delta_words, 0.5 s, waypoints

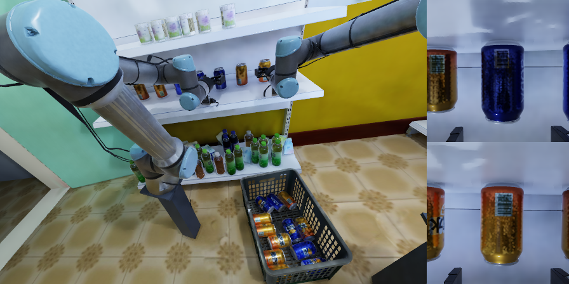R 236 261 895, 3 0 100, -100 0 3, 87. L -43 258 896, 33 1 95, -95 0 33, 88. Camera 367, -11 61 78, 98 18 0

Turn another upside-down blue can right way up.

done
